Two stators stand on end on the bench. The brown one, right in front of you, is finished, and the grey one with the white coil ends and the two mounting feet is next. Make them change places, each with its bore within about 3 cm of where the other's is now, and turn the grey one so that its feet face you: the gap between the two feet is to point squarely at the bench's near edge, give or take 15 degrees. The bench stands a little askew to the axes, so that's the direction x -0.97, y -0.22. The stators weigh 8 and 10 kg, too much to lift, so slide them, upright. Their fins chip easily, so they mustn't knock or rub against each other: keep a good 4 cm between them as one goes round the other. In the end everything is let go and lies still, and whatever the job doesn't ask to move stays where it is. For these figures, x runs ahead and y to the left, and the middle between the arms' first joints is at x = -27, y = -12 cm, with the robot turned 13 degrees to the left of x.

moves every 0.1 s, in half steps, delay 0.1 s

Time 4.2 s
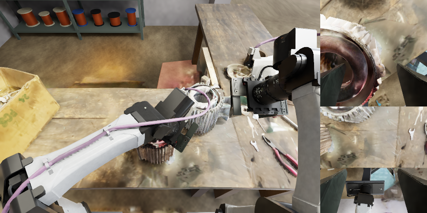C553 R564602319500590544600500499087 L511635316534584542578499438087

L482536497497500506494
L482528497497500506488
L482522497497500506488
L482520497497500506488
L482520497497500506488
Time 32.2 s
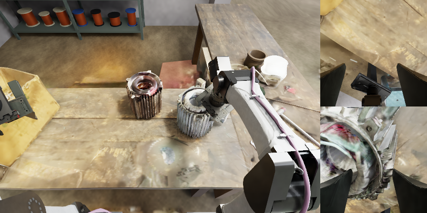C553 R546635343515592537560521423068 L394602310473587542582498557087

R277472394476448572500
R278474392476450572500
R280476390474452570500
R282480389472454571500
R286482387470454571500
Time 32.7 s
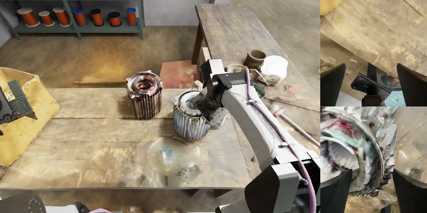C553 R540633338516592537560521423069 L394602310473587542582498557087

R288484387470456571500
R292486385468456571500
R292488381466458569500
R291490379464456569500
R293490377464458569500
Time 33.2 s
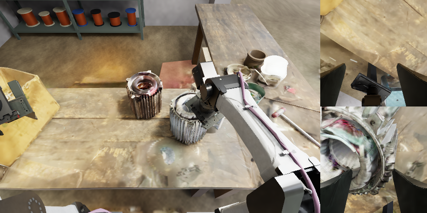C553 R536632335518591537557521421069 L394602310473587542582498557087

R295492374462458569500
R297494370460458570500
R299496368458458570500
R300498366456458570500
R302500362453458568500
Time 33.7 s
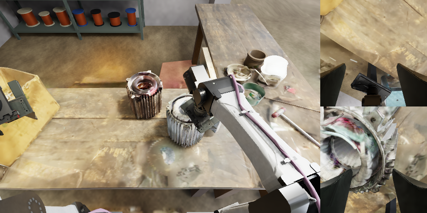C553 R531631331519591538554522419069 L394602310473587542582498557087

R304502360453458566500
R306504357451460566500
R309508353447460567500
R311512349445462565500
R315514347443462565500
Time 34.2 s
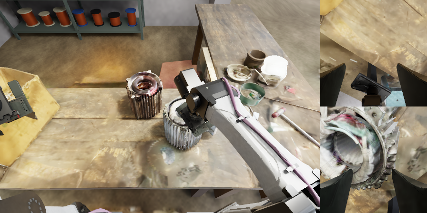C553 R526630327520590539553524419067 L394602310473587542582498557087

R321518344441464563500
R500500500500500500505
R500500500500500500500
R549490538513518487505
R509500509503512494505
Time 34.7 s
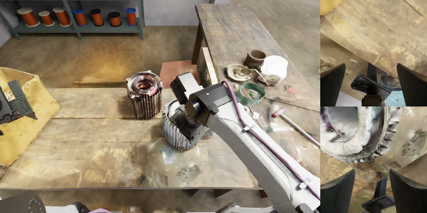C553 R519628317506594534566522428058 L394602310473587542582498557087

R499506518502516498500
R497508518502520498505
R498508520502520498505
R498508520502522500505
R498508520502522500505
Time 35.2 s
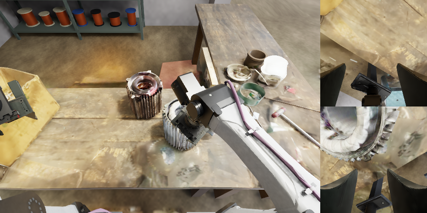C553 R520628316507593535569521430049 L394602310473587542582498557087

R495506516502520502505
R495500514502516504505
R495496510502512504505
R495496508502510504505
R496498504502506504505
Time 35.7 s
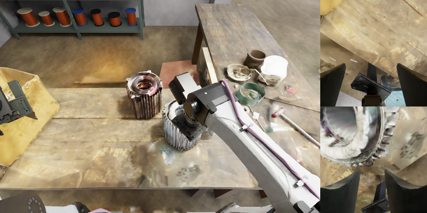C553 R520629318510593535564521426041 L394602310473587542582498557087

R498500500500502502505
R498500500500500502505
R498500500500498500505
R498500500500498500505
R498500500500498500505
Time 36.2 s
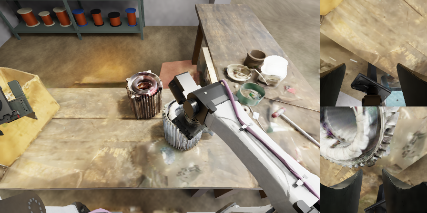C553 R520628318510593535562521424033 L394602310473587542582498557087

R500500500500498500505
R500500500500498500505
R498500500500498500505
R500500498500498500505
R500500498500498500505
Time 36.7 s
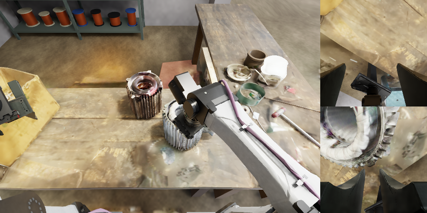C553 R520628318510593535562522424024 L394602310473587542582498557087

R500500498500498500505
R500500498500500500505
R500500498500500500505
R500500498500500500505
R500500498500500500505
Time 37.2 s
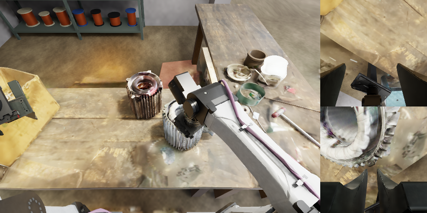C553 R519628318510593535562522425015 L394602310473587542582498557087

R500500498500500500505
R502500500500500500505
R502500500500500500505
R502500500500500500505
R502500500500500500505
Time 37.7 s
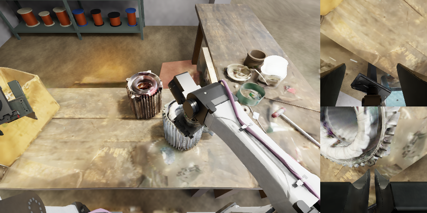C553 R519628318510593535562522425006 L394602310473587542582498557087

R502500500500500500505
R500500500500500500505
R502500500500500500505
R500500500500500500505
hold
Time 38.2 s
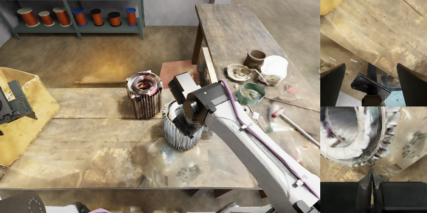C553 R519628318510593535563522425000 L394602310473587542582498557087

R504480500500502500521
R504458502500500500521
R506434505500500502523
R505428512502500502510
R508460505494470495510
R516488497487440487505
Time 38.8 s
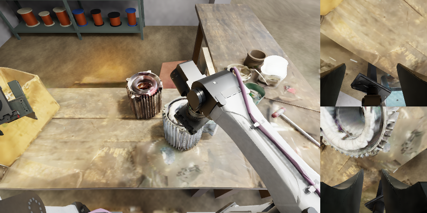C553 R520618318509593537564523427031 L394602310473587542582498557087

R521508488480414480507
R523510484480400480500
R525506488482392481506
R525504490485388483500
R526502496489386485507
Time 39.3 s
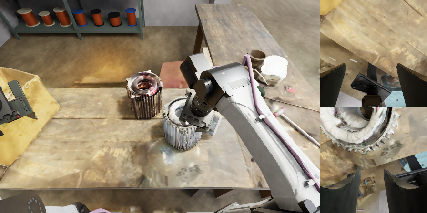C553 R525617317502595531594509466040 L394602310473587542582498557087

R526502498491386487505
R524502504495384488507
R523500510499384490500
R521500516503384492507
R520500520505384494500
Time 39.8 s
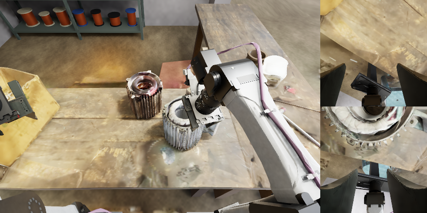C553 R532618317491596526594500533051 L394602310473587542582498557087

R516498527510386495507
R511498531512384497500
R507496534516386497506
R503496536518386499500
R499494536522390500506
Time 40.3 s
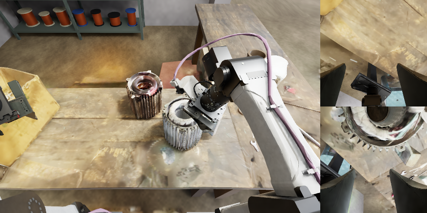C553 R537617322480595523552491585060 L394602310473587542582498557087

R493492537524396502500
R489492535524404502505
R487492531522414504500
R484492527520426504500
R484492525518434505500
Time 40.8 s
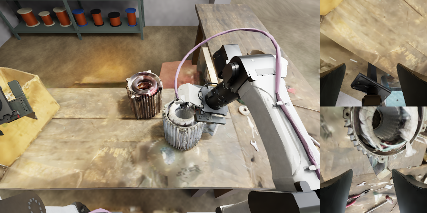C553 R538615328469592522497476597067 L394602310473587542582498557087

R484492519516446505500
R485494517513456507500
R485496511509468507500
R487498509505478508500
R488500505501486508500
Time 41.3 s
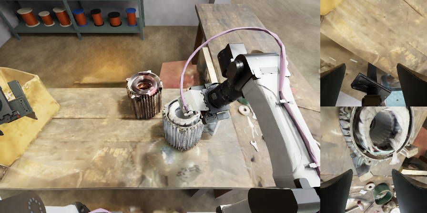C553 R537614331463590521469466589067 L394602310473587542582498557087

R490502503499492508500
R492502503497496506500
R492504503495498506500
R492504503495500506500
R494502500497500506500
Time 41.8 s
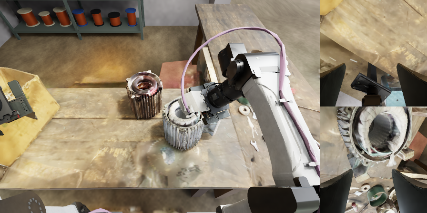C553 R536614332461590520465465587067 L394602310473587542582498557087

R496500498
hold
hold
hold
hold
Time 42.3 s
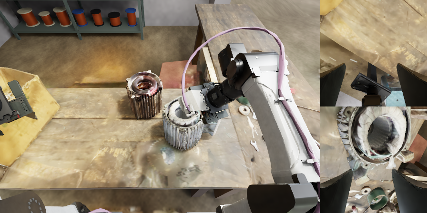C553 R536614332459589520465465587067 L394602310473587542582498557087

hold
R508500503498502496500
R516500505498502494500
R535506515495504486500
R554512520492506479500
R573526528490508471500
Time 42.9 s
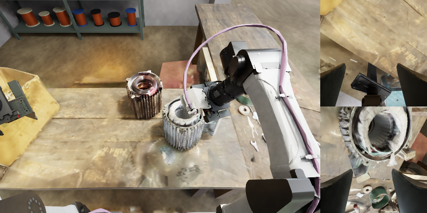C553 R538614333461590518466468589067 L394602310473587542582498557087

R585536529487508463500
R582554525485508459500
R576568522484508457500
R559578511487508463500
R547590504488506471500
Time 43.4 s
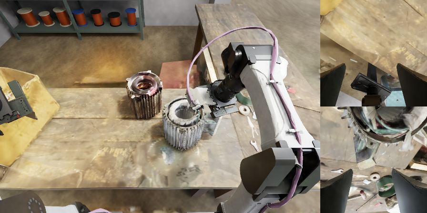C553 R550622338479597512467482592067 L394602310473587542582498557087

R532586493488506479500
R523574490491504487500
R517554489493504491500
R513536487495504492500
R511520489497504492500
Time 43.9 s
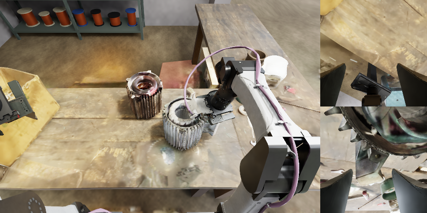C553 R554636339486599508466488593067 L394602310473587542582498557087

R511512489497502492500
R511508489497502492500
R509508489500502494500
R509508489500504494500
R509508489498504494500
R507500491500502494500
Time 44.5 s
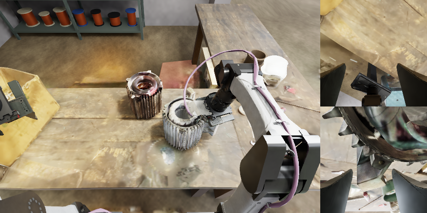C553 R555638339487599507467490594067 L394602310473587542582498557087

R506496496
R504496496
hold
hold
hold
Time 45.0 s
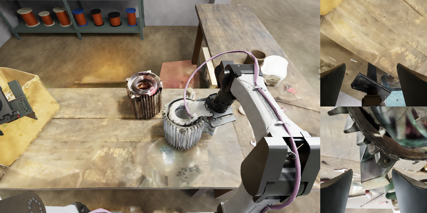C553 R556638338490599507467490594067 L394602310473587542582498557087

hold
R474506480495496510493
R450510458488494521493
R438510453486492527500
R428510452483492532500
R430510452480492530500
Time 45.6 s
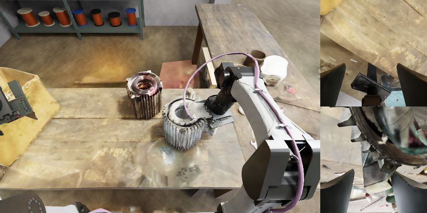C553 R553638336486599506467489594062 L394602310473587542582498557087

R434510453480492528500
R430510452480490530500
R428510450478490530500
R423510446479488532500
R419510444477488534500
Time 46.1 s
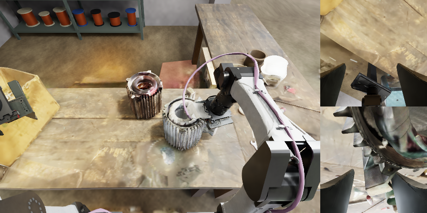C553 R553638335484599506468489594062 L394602310473587542582498557087

R415510441477488536500
R411510437475488536500
R406510427473494536500
R403510420473498536500
R396510410471502538500
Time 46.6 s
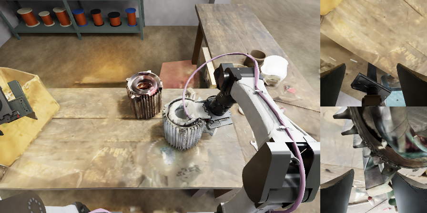C553 R552638335483598507471488595063 L394602310473587542582498557087

R390508405469504539500
R385508399467506539500
R381510399465508539500
R379512398465510539500
R500500500500500500500
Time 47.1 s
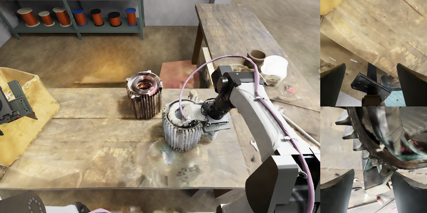C553 R549637330483598509480487597062 L394602310473587542582498557087

R500500500500500500500
R502502506496492504500
R496504504494494504500
R496504502494494504500
R496502502494496504500
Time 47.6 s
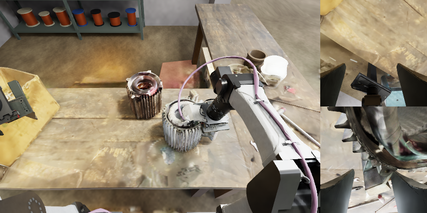C553 R549637330484598511482486597062 L394602310473587542582498557087

R496502502494496504500
R493512483486494499500
R489520463479490494500
R486524451476492496500
R487528439470494498500
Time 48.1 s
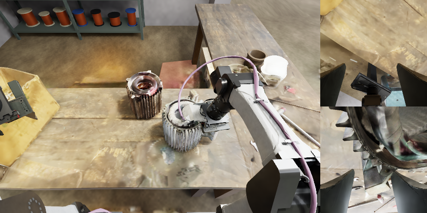C553 R549637330485598511480487597062 L394602310473587542582498557087

R484530433468494503500
R482530429466496505500
R480532425464496505500
R479532421462496505500
R479534415460496505500
R477534412458496507500
R472534404456500508500
R469534396456506508507
R463532389457512510500
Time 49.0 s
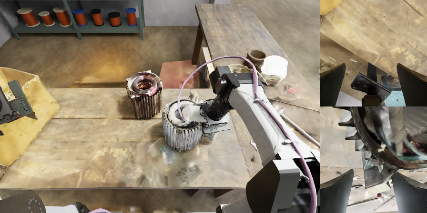C553 R549637329486599509480488597064 L394602310473587542582498557087

R456530383457516512500
R446530378457520516500
R438528377457520518500
R428528376456522522500
R418528376456522526500
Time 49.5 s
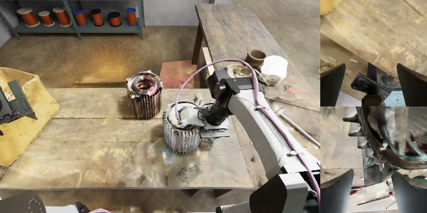C553 R548636322488599508491491599064 L394602310473587542582498557087

R410526379456522530500
R402524378455522534500
R396524380455520538500
R388524379453520542500
R382522379453518544500
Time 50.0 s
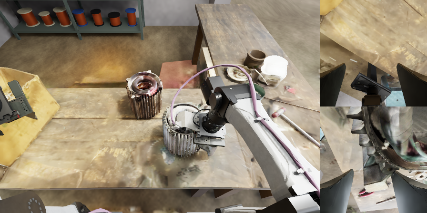C553 R545636314490599508509493599064 L394602310473587542582498557087

R376520380452518546500
R370516382452518548500
R366514383452516550500
R362512383452516552500
R358508385450514554500
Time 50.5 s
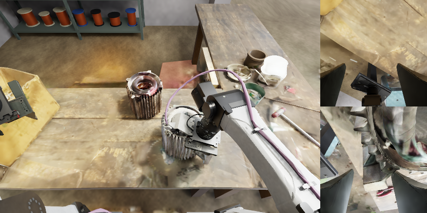C553 R539636307491599508526495596064 L394602310473587542582498557087

R356506387450514554500
R354504390450514554500
R351500392450514556500
R349498394450512556500
R347496394450512556500
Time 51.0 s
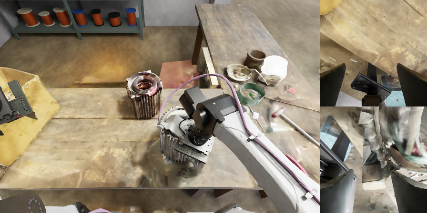C553 R532636301491599506543498590064 L394602310473587542582498557087

R347494398452512556500
R347490400452512556500
R347488402452512554500
R350488406452514552500
R352486408452514550500
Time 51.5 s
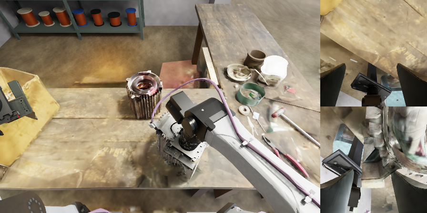C553 R523635295490599506557501582064 L394602310473587542582498557087

R365488415454506550500
R377488422456498550500
R416496451471496535500
R448504478484498519500
R486506505498502500500
